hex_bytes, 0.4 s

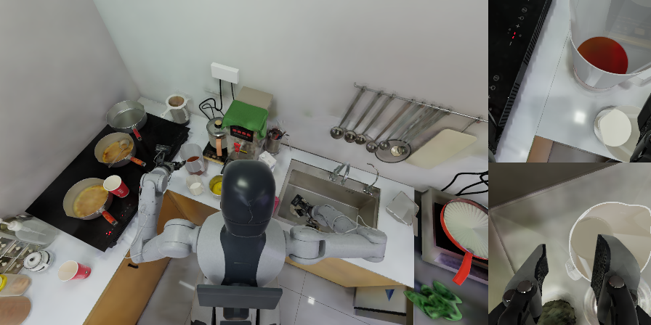R 379 1370 468, -40 80 44, 66 -9 75, 39. L -360 1058 625, 7 57 82, 100 2 -10, 121. Camera 1314, 2 86 50, 100 -3 0

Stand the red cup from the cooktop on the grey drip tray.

8DA82E5D8800800800A9F7B16837A89A38386F3000
